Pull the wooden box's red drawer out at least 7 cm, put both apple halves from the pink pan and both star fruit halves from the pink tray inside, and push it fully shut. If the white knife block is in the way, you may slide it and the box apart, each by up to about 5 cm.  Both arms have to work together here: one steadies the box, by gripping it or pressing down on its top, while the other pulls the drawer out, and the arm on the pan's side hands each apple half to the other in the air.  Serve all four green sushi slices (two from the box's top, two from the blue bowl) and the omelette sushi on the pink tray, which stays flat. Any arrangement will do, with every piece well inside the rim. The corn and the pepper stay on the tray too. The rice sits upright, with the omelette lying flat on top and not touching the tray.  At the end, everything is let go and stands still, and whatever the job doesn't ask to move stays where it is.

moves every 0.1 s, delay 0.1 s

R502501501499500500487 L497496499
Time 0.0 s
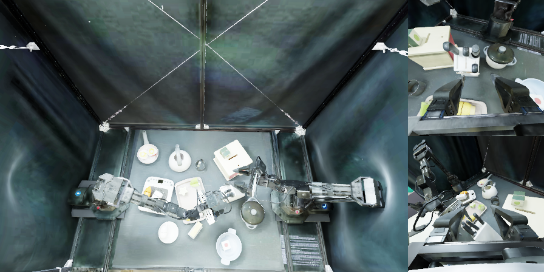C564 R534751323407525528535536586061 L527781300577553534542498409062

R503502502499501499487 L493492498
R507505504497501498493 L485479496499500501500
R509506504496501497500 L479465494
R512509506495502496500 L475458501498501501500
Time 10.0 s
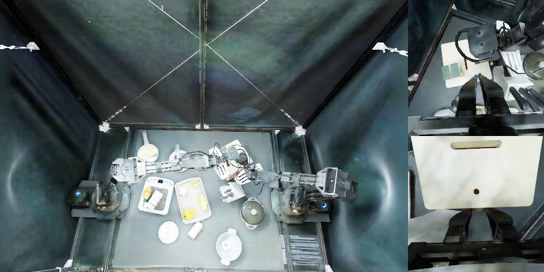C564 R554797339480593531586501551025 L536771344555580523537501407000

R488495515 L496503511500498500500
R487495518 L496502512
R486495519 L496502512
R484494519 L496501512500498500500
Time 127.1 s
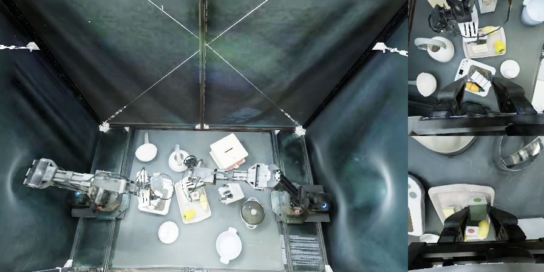C564 R495805323499600499595501530036 L452765310546588511520502402050

hold
R500501498
R501501498
R501501498
R501501498
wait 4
R501501499
hold
hold
R501501499499501500515
R501501501500501500515
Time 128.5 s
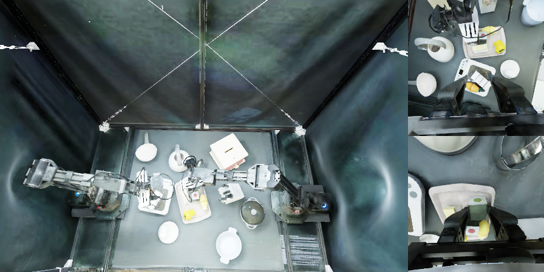C564 R494805323499600500595501530036 L452765310546588511520502402050

R501501500500501500513
R501500502
R501500503
R501499503
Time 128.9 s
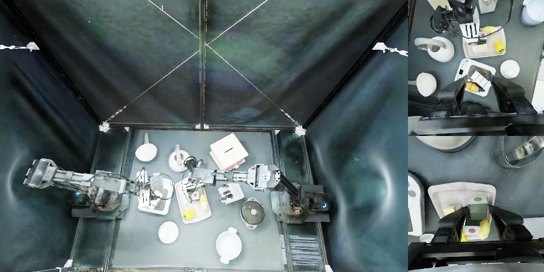C564 R494805322499600499596502529050 L452765310546588511520502402050

R501499503
R500493502
R499488501
R501475501
R501462501
R506448500
R513441499500500503500
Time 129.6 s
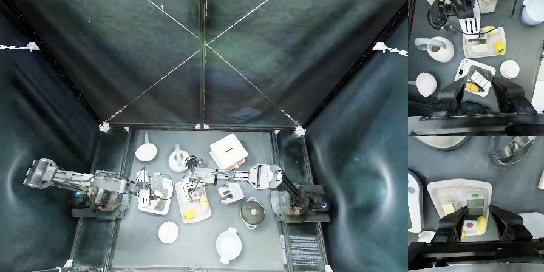C564 R497800322501600499596499529050 L452765310546588511520502402050

R526442498
R538449496
R541457496
R539464496
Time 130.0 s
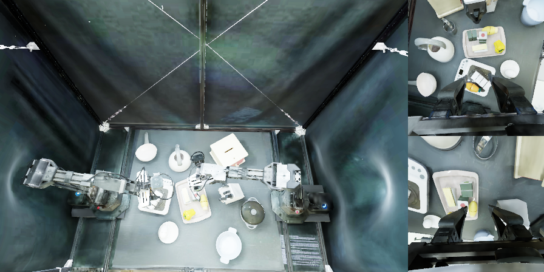C564 R506782320499600499596501529050 L452765310546588511520502402050

R529474498
R521482499
R512490500
R506495500
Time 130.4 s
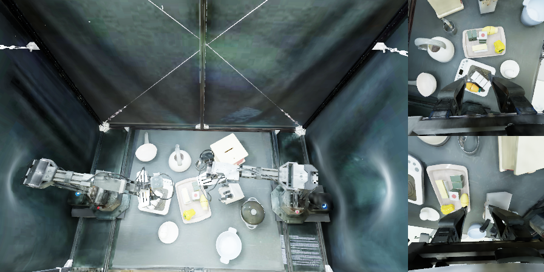C564 R515774319499600499596501529050 L452765310546588511520502402050

R502497501
R501497501
R501498501
R500498501
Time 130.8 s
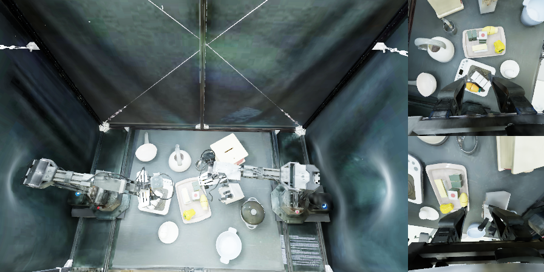C564 R517773319499600499596501529050 L452765310546588511520502402050

hold
hold
hold
hold
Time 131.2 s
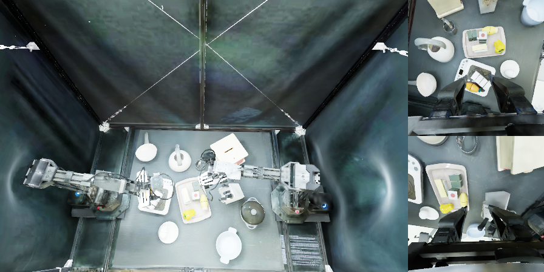C564 R517773319499600499596501529050 L452765310546588511520502402050

hold
hold
hold
hold
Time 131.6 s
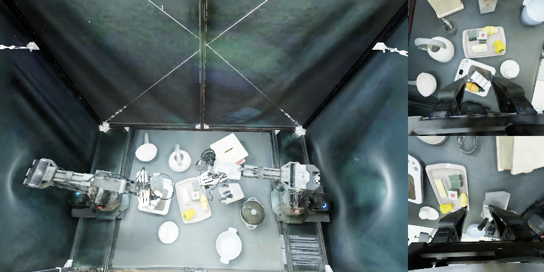C564 R517773319499600499596501529050 L452765310546588511520502402050

hold
hold
hold
hold
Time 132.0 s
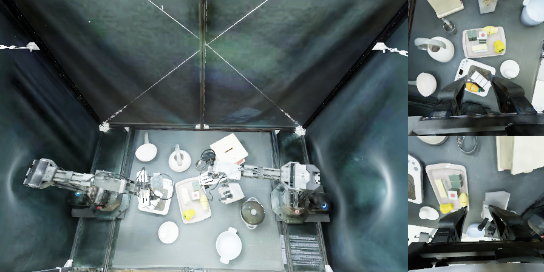C564 R517773319499600499596501529050 L452765310546588511520502402050

done
